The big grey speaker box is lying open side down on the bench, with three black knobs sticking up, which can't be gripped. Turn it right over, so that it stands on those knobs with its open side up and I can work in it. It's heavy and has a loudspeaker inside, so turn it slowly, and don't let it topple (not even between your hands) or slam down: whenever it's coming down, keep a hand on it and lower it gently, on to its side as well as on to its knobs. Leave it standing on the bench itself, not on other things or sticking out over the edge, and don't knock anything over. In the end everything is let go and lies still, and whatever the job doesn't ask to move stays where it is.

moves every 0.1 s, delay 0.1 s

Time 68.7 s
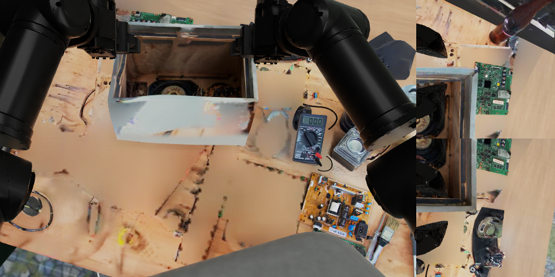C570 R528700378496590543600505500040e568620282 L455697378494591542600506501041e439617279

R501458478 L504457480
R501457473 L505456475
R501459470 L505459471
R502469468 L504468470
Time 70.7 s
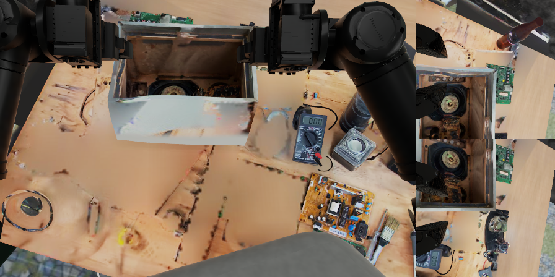C570 R529678360495590543600506500040e582631273 L457674360495590543600505501041e428629270

hold
hold
hold
hold
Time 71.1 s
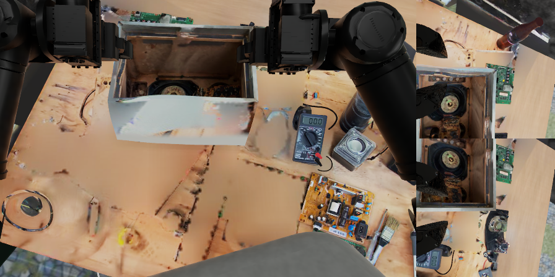C570 R529678360495590543600506500040e582631273 L457674360495590543600505501041e428629270

done
